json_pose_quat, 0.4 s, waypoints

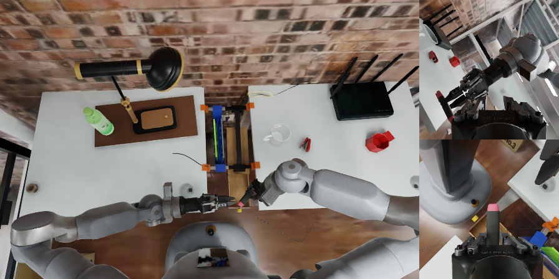R 267 -157 92, -7 33 -94, 73 66 17, 25. L 241 -79 210, 6 -100 7, -50 3 87, 32. Camera 168 5 1148, 31 -1 -95, -4 -100 0
{"right": {"position": [0.267, -0.157, 0.092], "rotation": [0.098, -0.386, -0.907, -0.138], "gripper": 0.025}, "left": {"position": [0.241, -0.079, 0.210], "rotation": [0.700, 0.664, -0.156, 0.210], "gripper": 0.032}}

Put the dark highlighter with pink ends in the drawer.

{"right": {"position": [0.282, -0.150, 0.034], "rotation": [0.042, -0.191, -0.979, -0.062], "gripper": 0.000}, "left": {"gripper": 0.033}}
